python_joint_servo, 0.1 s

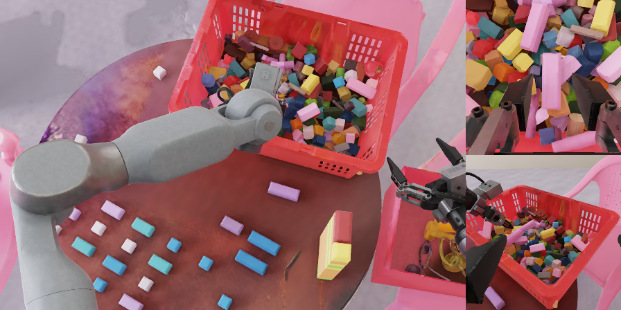R joints -98 62 71 135 40 -33 -26, 419 -321 326, 93 28 -25, 29 -96 -1, 98. L joints -26 -80 77 -77 -127 23 -47, 634 -99 147, 53 -21 -82, -38 -93 0, 39. Camera 74 34 1223, 38 -4 -93, -9 -100 0
right.servo_j([-1.710, 1.085, 1.248, 2.362, 0.690, -0.575, -0.446])
right.gripper.move(0.098)
left.servo_j([-0.457, -1.404, 1.341, -1.343, -2.218, 0.401, -0.819])
left.gripper.move(0.039)

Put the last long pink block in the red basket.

left.servo_j([-0.508, -1.311, 1.259, -1.519, -2.274, 0.434, -0.928])
left.gripper.move(0.060)
